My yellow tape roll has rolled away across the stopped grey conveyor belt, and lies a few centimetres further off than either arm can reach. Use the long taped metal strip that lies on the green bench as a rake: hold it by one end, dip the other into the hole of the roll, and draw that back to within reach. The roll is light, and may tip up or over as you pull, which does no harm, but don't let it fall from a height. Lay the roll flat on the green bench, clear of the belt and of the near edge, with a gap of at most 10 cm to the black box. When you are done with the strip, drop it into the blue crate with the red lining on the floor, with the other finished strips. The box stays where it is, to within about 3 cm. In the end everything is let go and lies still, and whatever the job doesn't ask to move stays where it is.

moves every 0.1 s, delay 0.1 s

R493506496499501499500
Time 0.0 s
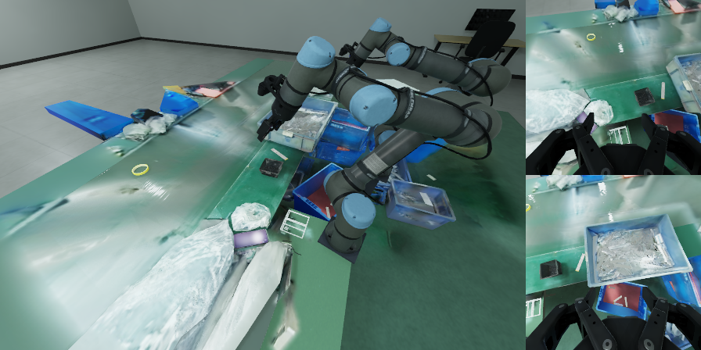C544 R606601537465590526560501580087 L504597402463588529562500579088

R487512492498501498500
R474525485497503496500
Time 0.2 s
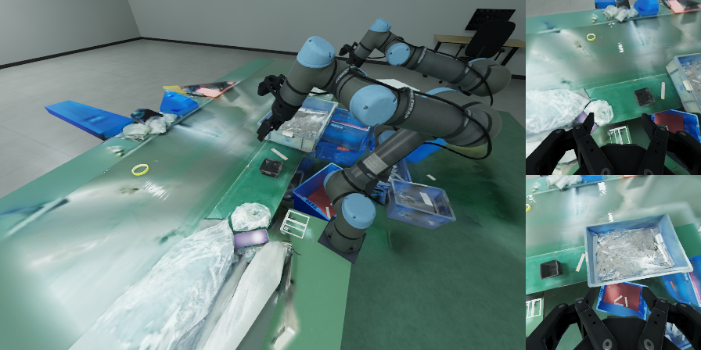C544 R604603535466590525561501579087 L504597402463588529562500579088

R466532480496504495500
R454542473494505494500
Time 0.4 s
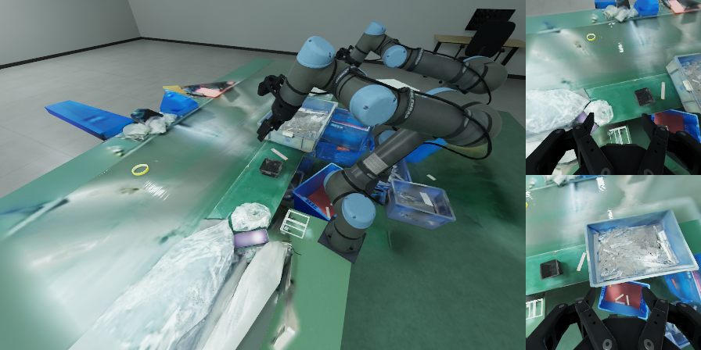C544 R598608532469592524563501578087 L504597402463588529562500579088

R450546470493505493500
R446550468493505493460
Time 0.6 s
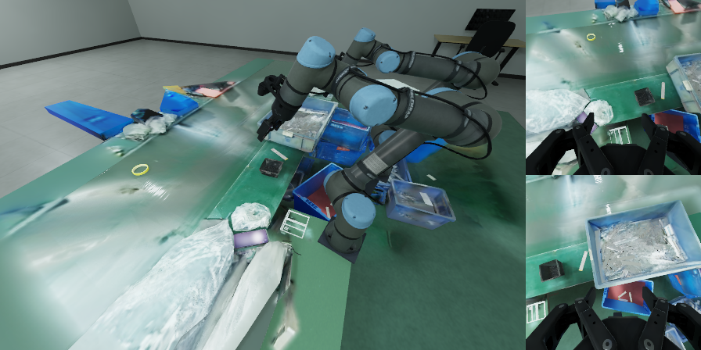C544 R589616527473594521565502576087 L504597402463588529562500579088

R446550468493506493460
R446550468493506493460
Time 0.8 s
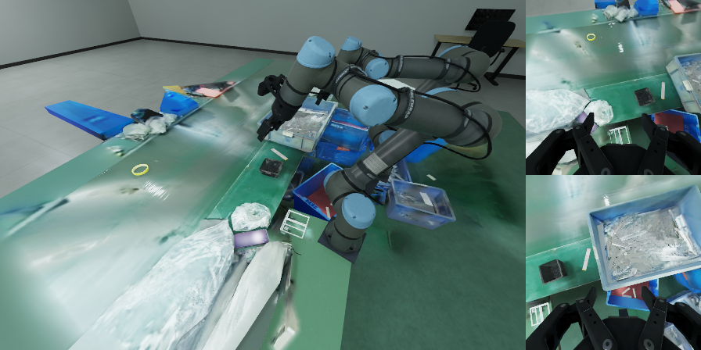C544 R580625521478596518568502573068 L504597402463588529562500579088

R447550468493506492473
R446549468493505492489
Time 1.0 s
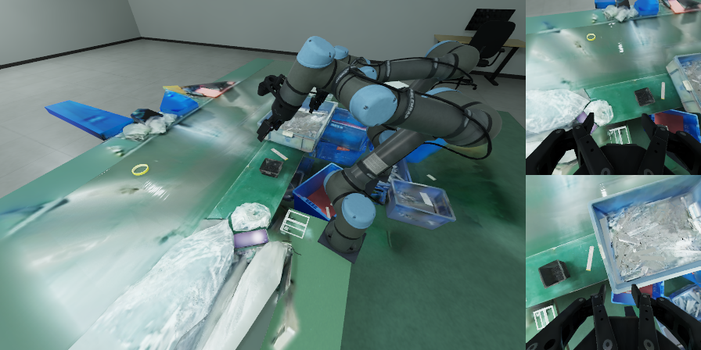C544 R570634516483598514571502571045 L504597402463588529562500579088

R446549468493506493500
R446549468493506493500
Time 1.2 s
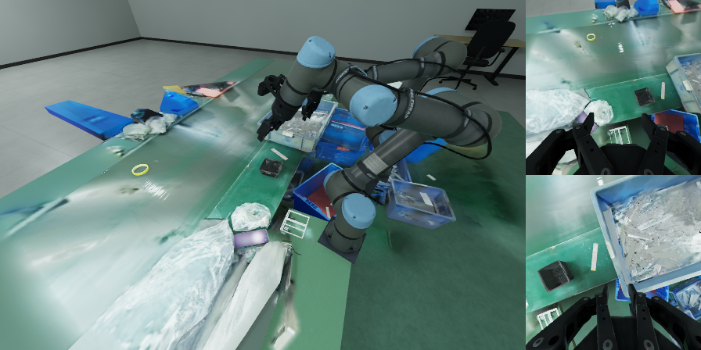C544 R561643510488599510573502568041 L504597402463588529562500579088

R447549468493506493500
R452555471494505493500
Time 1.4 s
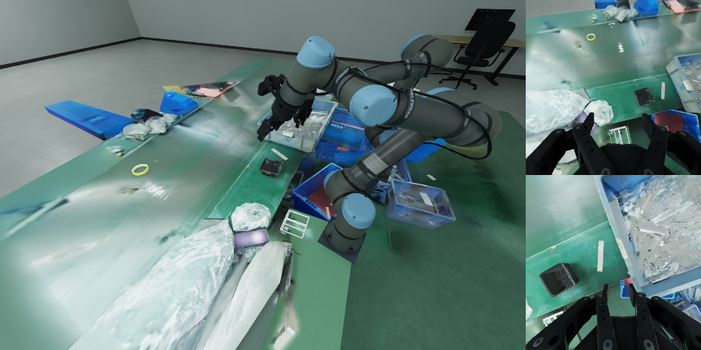C544 R551652504493600506576501565041 L504597402463588529562500579088

R457560474494504494500
R469564480496503496500
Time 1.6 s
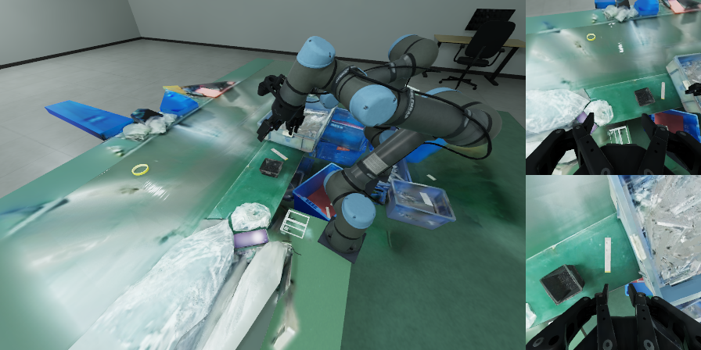C544 R543662500497600503578500563041 L504597402463588529562500579088

R476564485497502497500
R488562492
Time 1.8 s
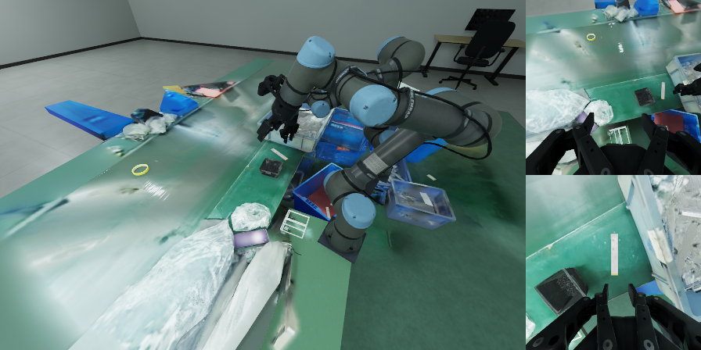C544 R538673497499600501579501562041 L504597402463588529562500579088

R494559496
R499545499
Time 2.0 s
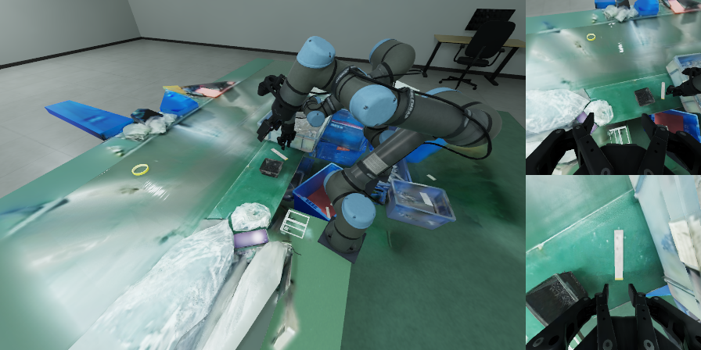C544 R537684496499600500579500561041 L504597402463588529562500579088

R500533499
R500516499
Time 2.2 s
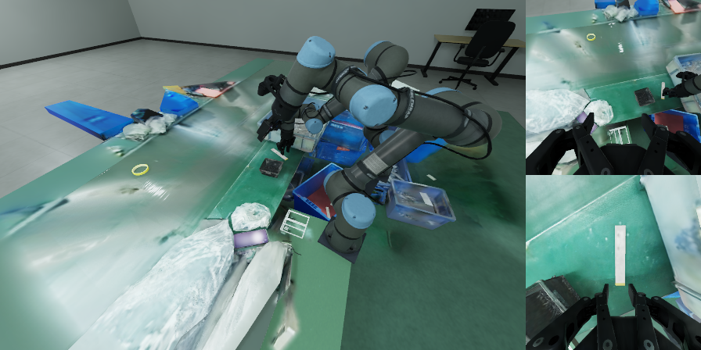C544 R536690496499600500579500561041 L504597402463588529562500579088

R501508499
hold
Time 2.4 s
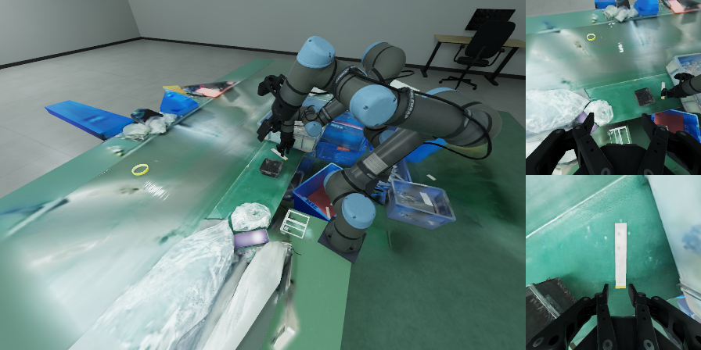C544 R537692496499600500579500561041 L504597402463588529562500579088

hold
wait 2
R501506502500500500490
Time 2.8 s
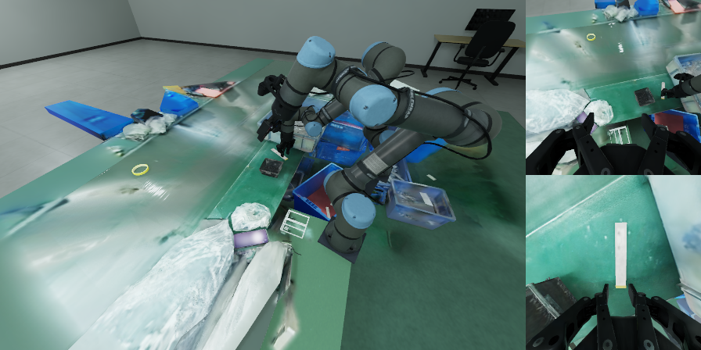C544 R537692496500600500579500561041 L504597402463588529562500579088

R501512505500500500490
R502516506500500500491
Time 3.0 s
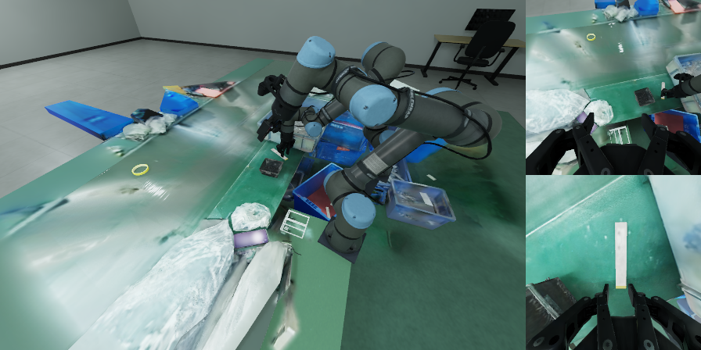C544 R537694496499600500579500561031 L504597402463588529562500579088

R502516506
R502510504
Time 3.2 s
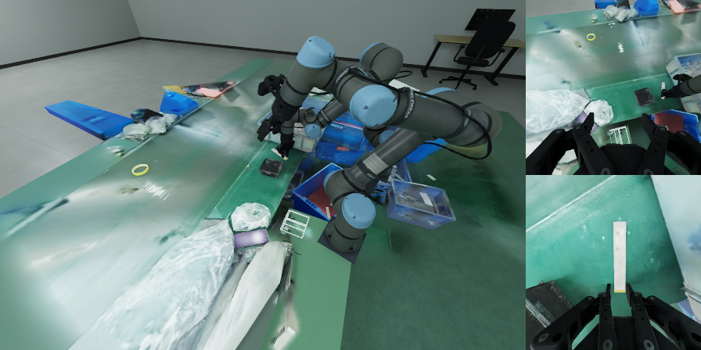C544 R537697497499600500579500561031 L504597402463588529562500579088

R501504503
R500500501
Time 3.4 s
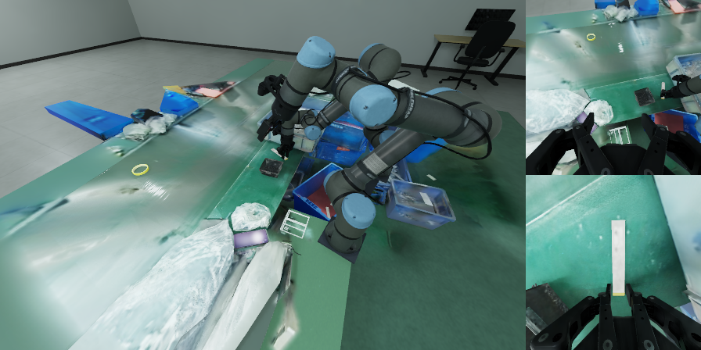C544 R537698498499600500579500561031 L504597402463588529562500579088

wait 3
R500502500
hold
R500502500
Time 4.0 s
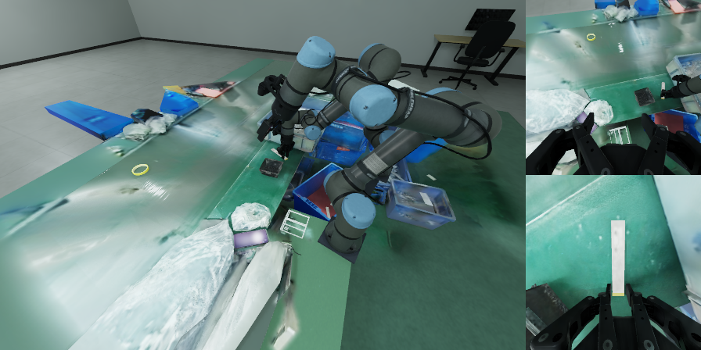C544 R537698498499600500579500561031 L504597402463588529562500579088

R500502500
R500502500
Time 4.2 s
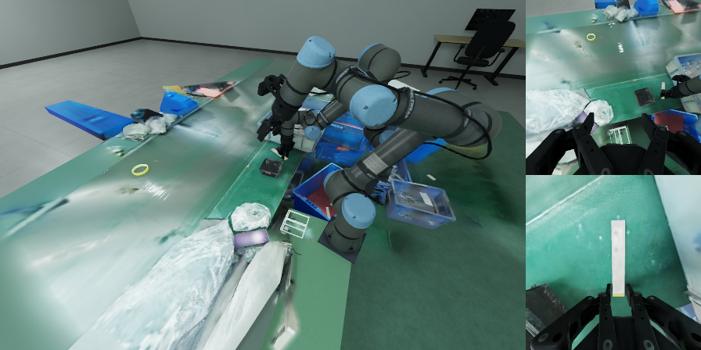C544 R537698498499600500579500561031 L504597402463588529562500579088

R500502500
R500502500
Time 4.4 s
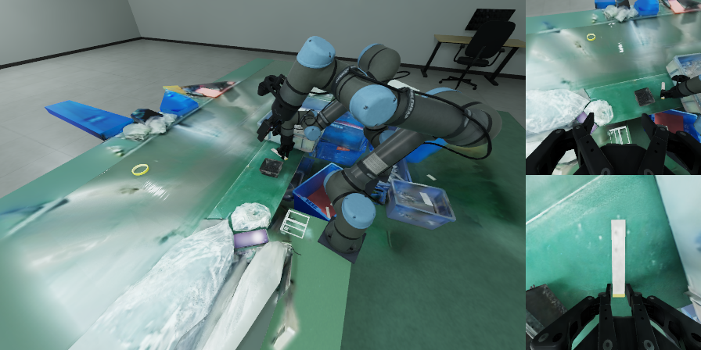C544 R537699498499600500579500561031 L504597402463588529562500579088

R500502500
R500502500
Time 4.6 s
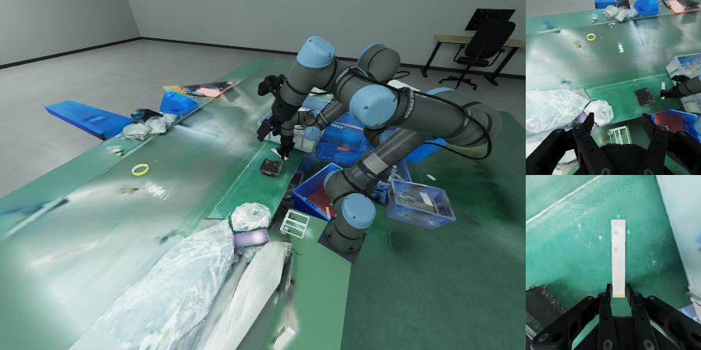C544 R537699498499600500579500561031 L504597402463588529562500579088

R500502500
R500503500
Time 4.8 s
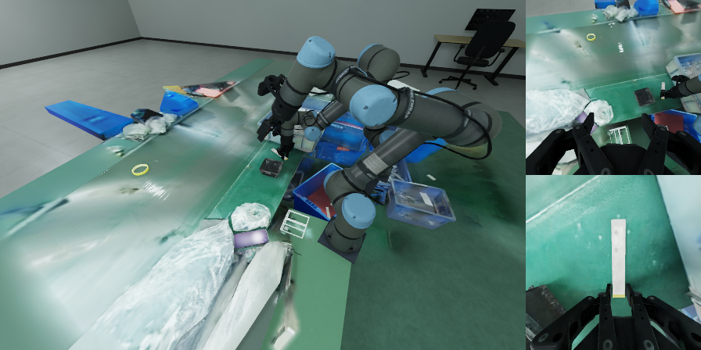C544 R537699498499600500579500561031 L504597402463588529562500579088

R500503500
R500500500
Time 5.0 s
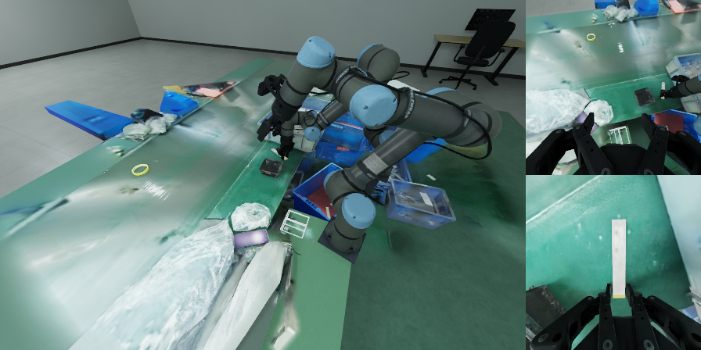C544 R537699498499600500579501561032 L504597402463588529562500579088

R500500500
hold
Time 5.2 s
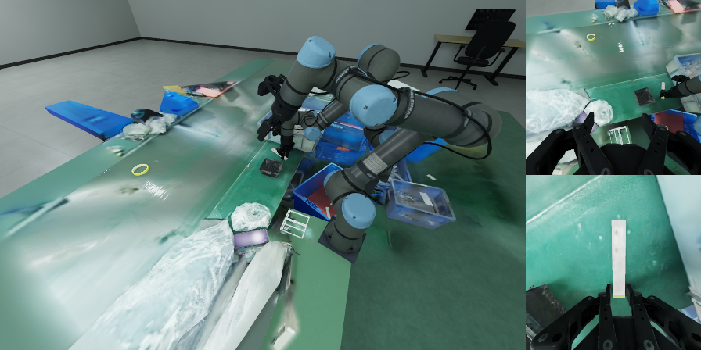C544 R537699498499600500579500561032 L504597402463588529562500579088

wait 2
R498501500500500501490
R498502500500500501490
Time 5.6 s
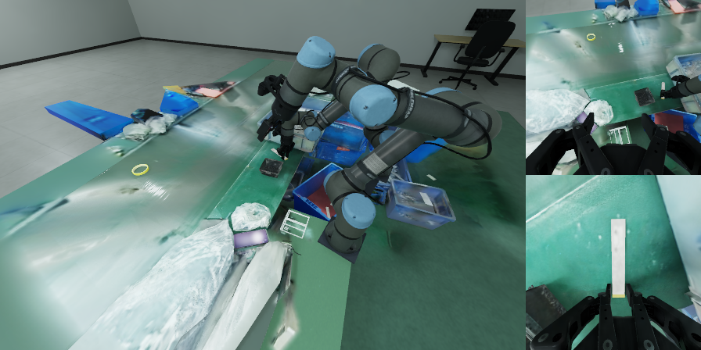C544 R537699498499600500579500561031 L504597402463588529562500579088

R498501500500500500491
R502499500
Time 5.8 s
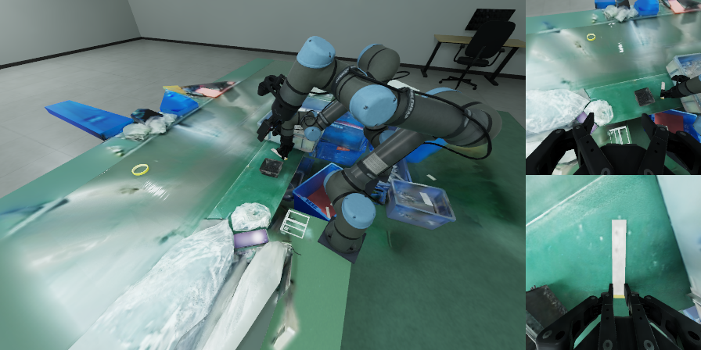C544 R537699498499600500579501561023 L504597402463588529562500579088

hold
R502499500
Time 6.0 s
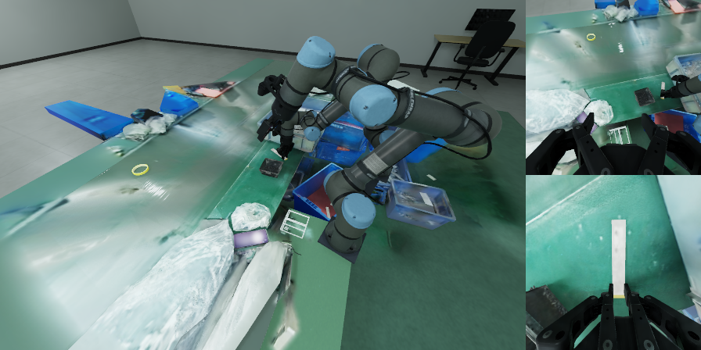C544 R537699498499600500579500561023 L504597402463588529562500579088

hold
hold
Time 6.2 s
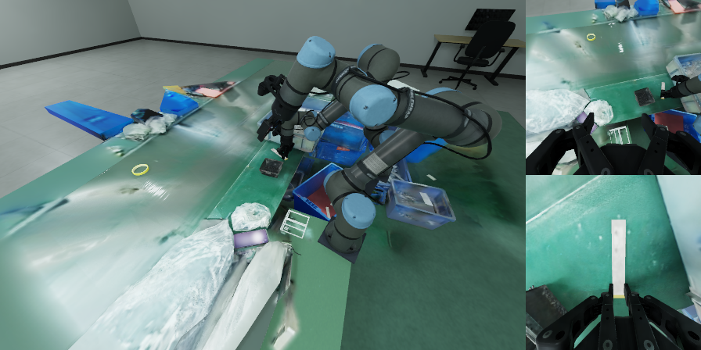C544 R537699498499600500579500561023 L504597402463588529562500579088

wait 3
R496492499500498502500 L497503503500503500460
R494484498500496503500 L494505505499505500460
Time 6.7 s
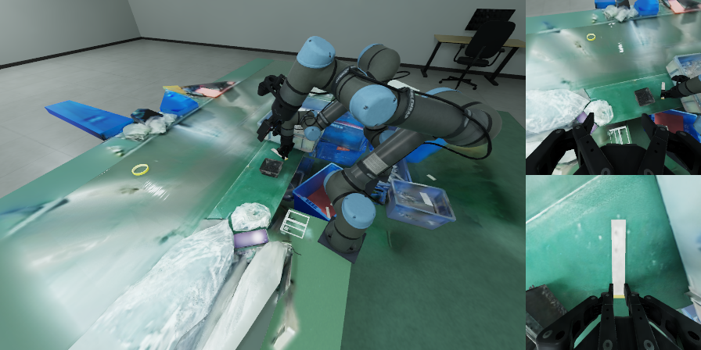C544 R537699498499600500579500562023 L504597402463588529562500578087

R488470495500492505500 L489510510499510500461
R484462493500490505500 L487513513498512500479
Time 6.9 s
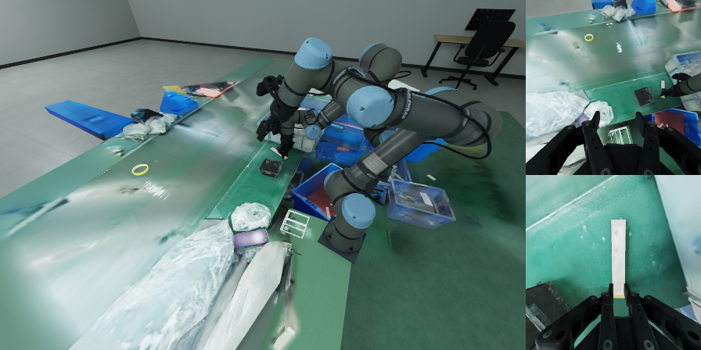C544 R536695497497600500576502565023 L502598404465588530566501575053

R477456490501485508500 L483517517498516500495
R474456488501482510500 L481519520497518499500
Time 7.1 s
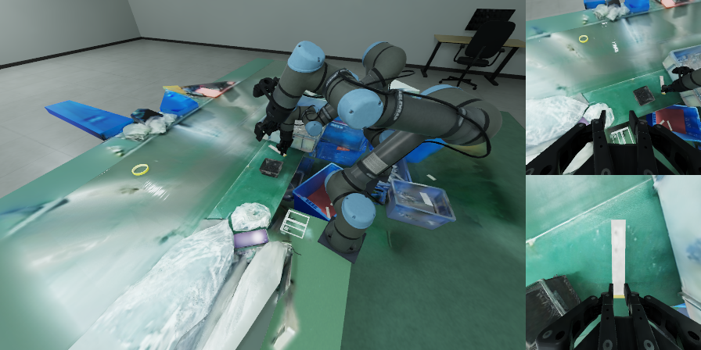C544 R532687496493600500571505570023 L500601407467589532572502569048

R470466486501478512500 L477523523497522499500
R467476486500476513500 L475523525497525499500
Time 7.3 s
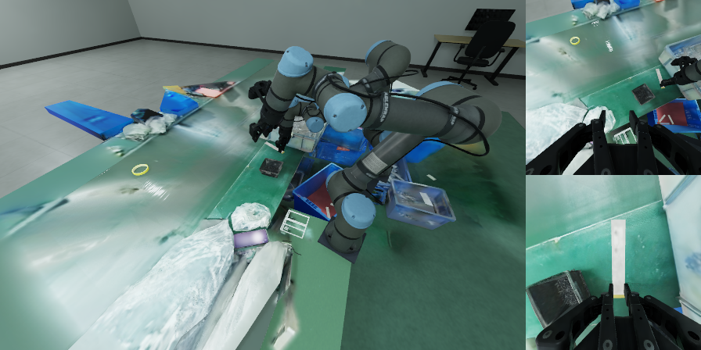C544 R527679493485599499560509579023 L496605411472590534581502559048

R467489486500475514500 L474524525497526500500
R468494486500475514500 L474523524497526500500
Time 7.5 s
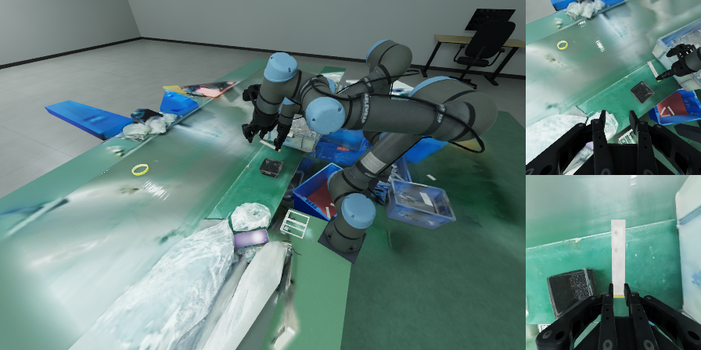C544 R521677491477597496546514588023 L491609415479590537589503545048

R469497486501475513500 L475524524497526500500
R470498486501474513500 L475523524497526500500
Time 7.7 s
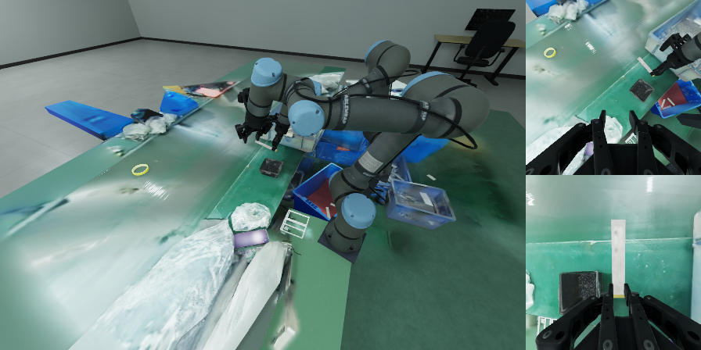C544 R516676488470595493530517594023 L486613419485591538595504530048

R470497486501474513500 L476523524497526500500
R470498487500475514500 L475523524497526500500
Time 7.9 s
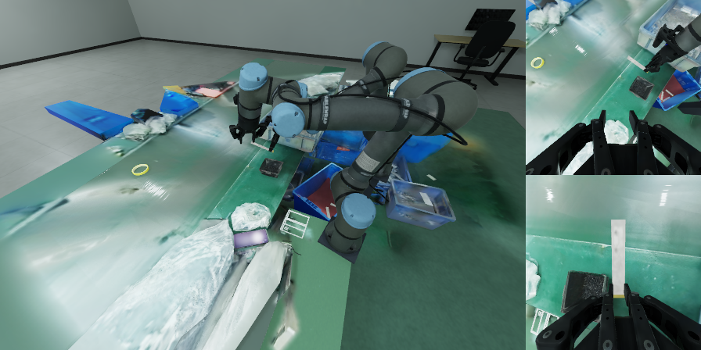C544 R511675486464592488513518597023 L482617424491592538599504514048

R470497487500475514500 L475523524496526500500
R471498487500475514500 L475524524496526499500
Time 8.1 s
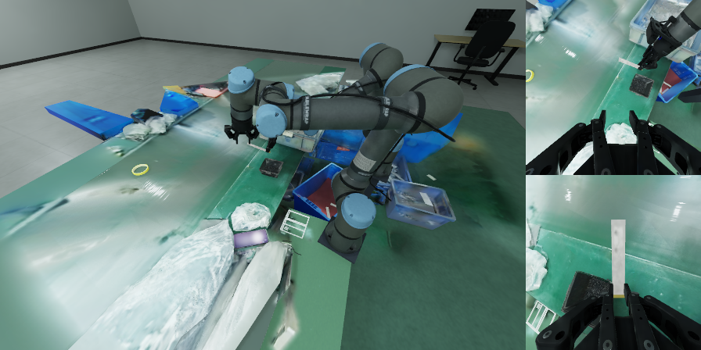C544 R505675484458589482496519598023 L478622428497593537600504498048

R471497487501475513500 L476524524496526499500
R471498487501475513500 L475525523497526499500
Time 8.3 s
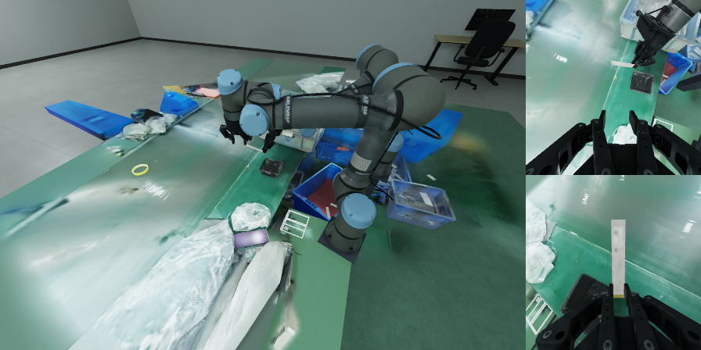C544 R500674481454585475479517596023 L473626432503594535598503481048

R470497487501475513500 L475524524497526500500
R470498486501474514500 L474525524497526500500
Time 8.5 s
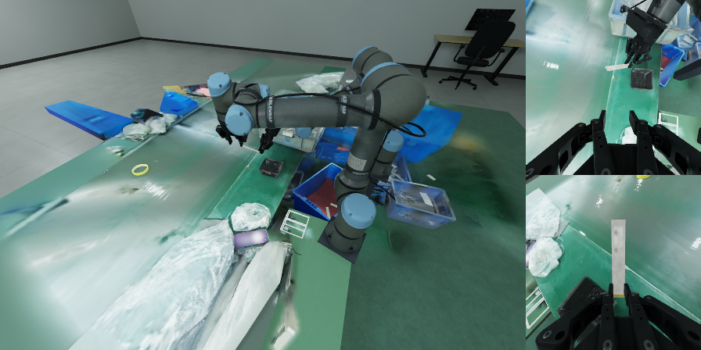C544 R495673479452582468463514592023 L469630436509594532594503466048

R470497486500475514500 L476525525497525500500
R470498486500476513500 L477527525497524500500
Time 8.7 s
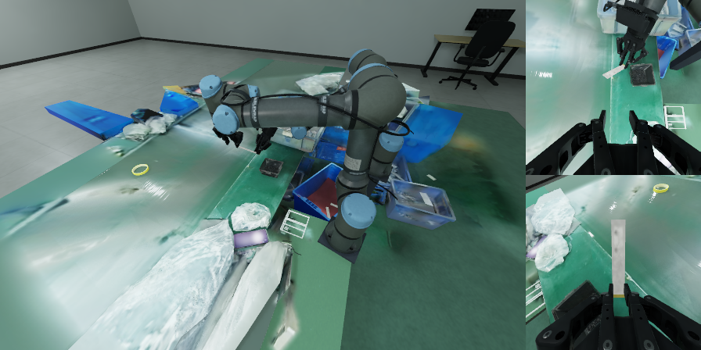C544 R490673476451577461447510585023 L464634441514595529587502451048

R474498488500479511500 L485528525497519500500
R477499490501482509500 L493529525497515499500
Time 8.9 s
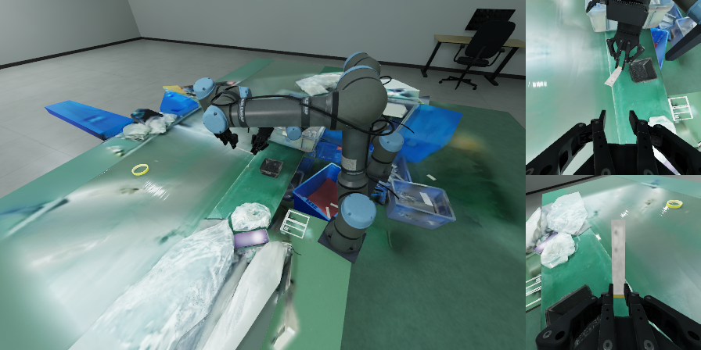C544 R485672474451574454436505576023 L461639445517595525580501440048

R484500493501487507500 L504529524498509499500
R487500495500491505500 L508528523499506500500
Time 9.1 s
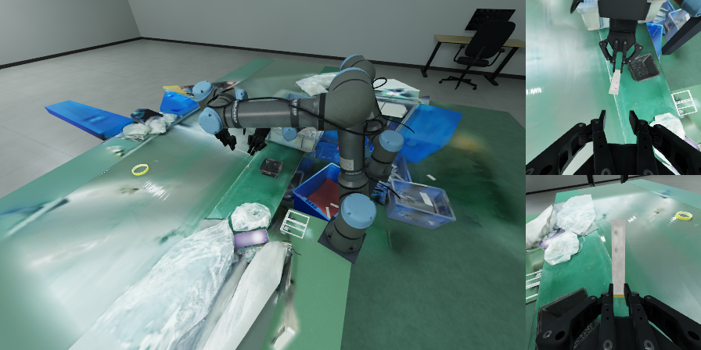C544 R481671472452572449428501570023 L461644450520596522575500434048

R494501497500496502500 L512526519
R497501499 L513524517
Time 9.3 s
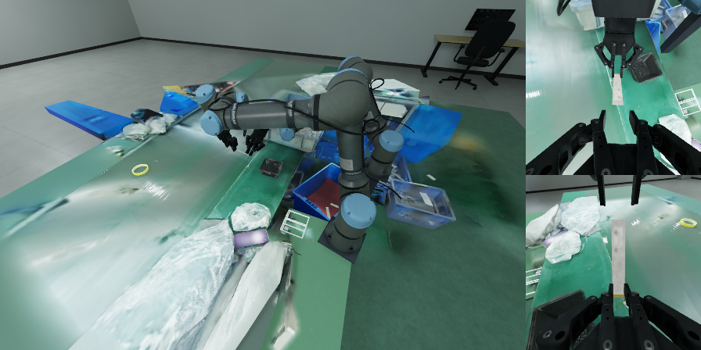C544 R480671472452570447426500567023 L463649453519596522574500433048

R500502500 L512518513
L509514510
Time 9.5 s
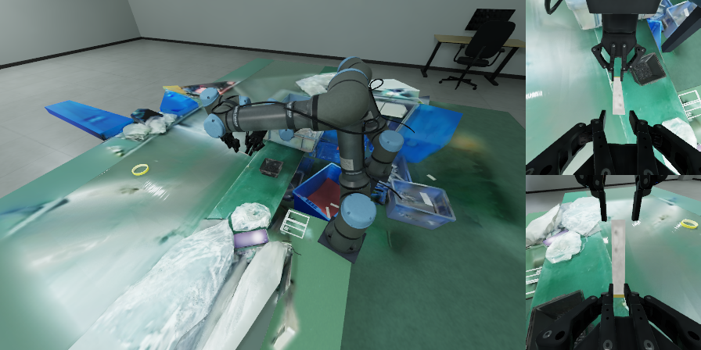C544 R480671472452571448426500567023 L465653456519596521574500433048

L505507505
L502504502
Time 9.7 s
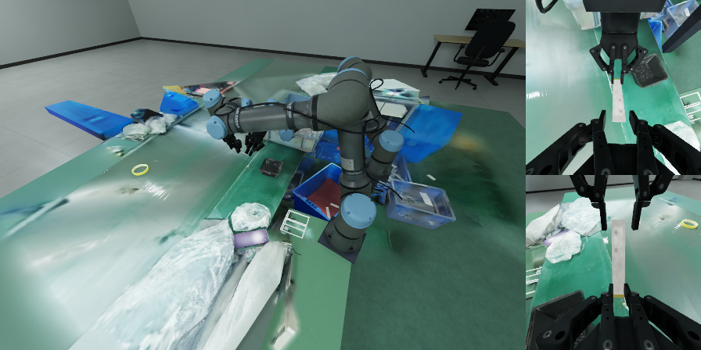C544 R480671472452571448426500567023 L466654457519596521574500433048

hold
hold
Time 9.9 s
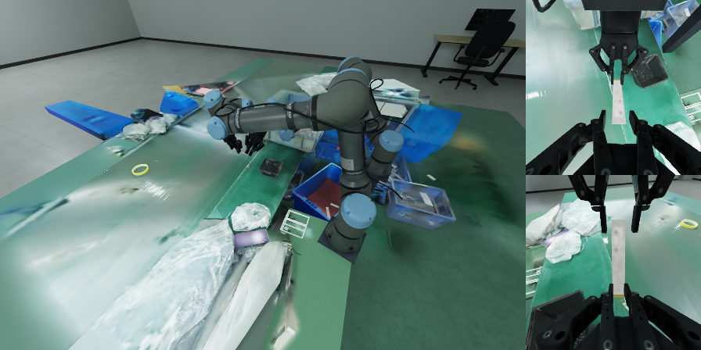C544 R480672472453571448426500567023 L466654457519596521574500433048

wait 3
L500498500500500500483
L501496499500500500483
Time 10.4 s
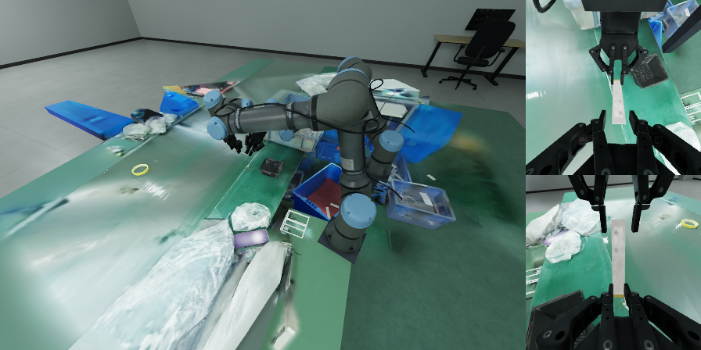C544 R480672472453571448426500567023 L466654457520596521574500433048

L501496499500500500460
L500497499500500500468
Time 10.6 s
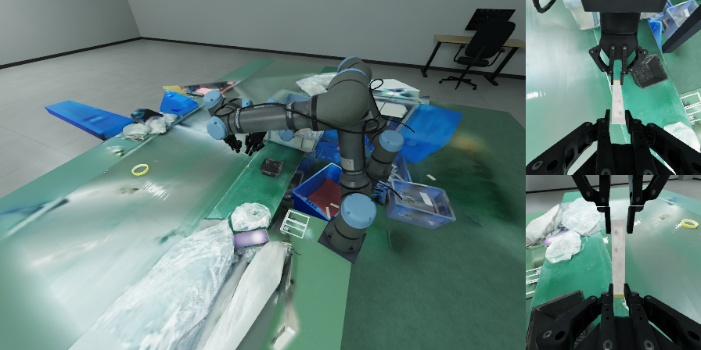C544 R480672472453571448426500567023 L467654457520596521574500433031

L499498500500500500470
L499498500500500500476
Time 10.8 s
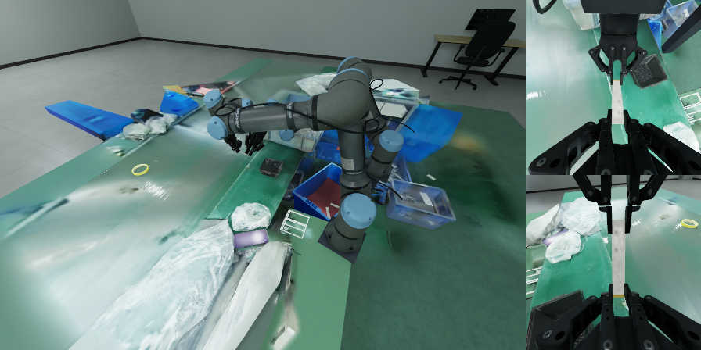C544 R480672472452571448426500567023 L467654457520596521574499433025

L499498500501500500476
L499498500501500500476
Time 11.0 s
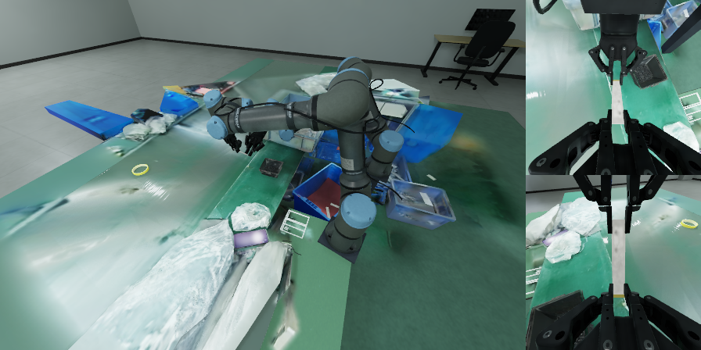C544 R480672472452571448426500567023 L467654457520596521574499433025

hold
hold
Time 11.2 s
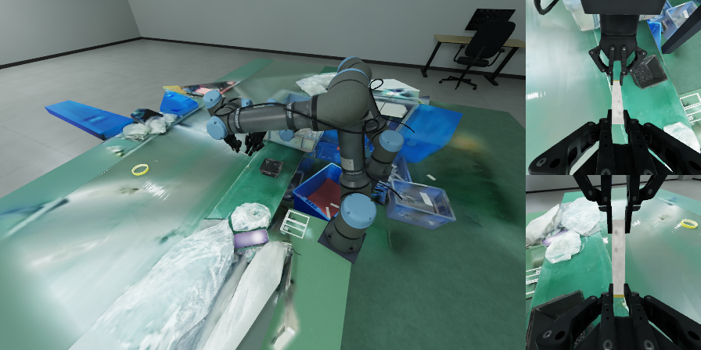C544 R480672472452571448426500567023 L467654457520595522574500433025

hold
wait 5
R500500500500500500540
